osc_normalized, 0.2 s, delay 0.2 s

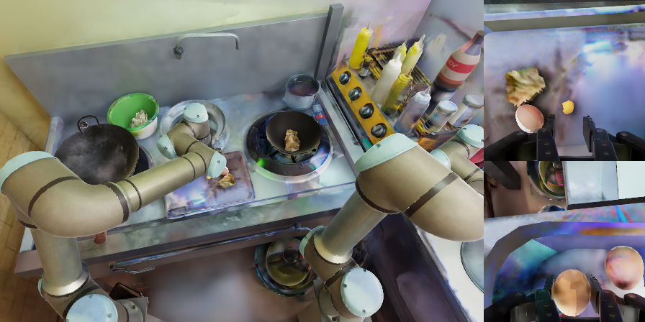R 353 -759 109, 0 -1 -100, 100 0 0, 42. L 542 63 105, 0 1 -100, -7 100 1, 34. Camera -121 -46 1085, 56 -3 -83, -9 -100 -2

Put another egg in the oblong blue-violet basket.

[0.003, -0.001, -0.001, 0.012, -0.002, 0.000, -0.29, 0.000, 0.001, -0.060, 0.000, 0.000, 0.000, 0.22]
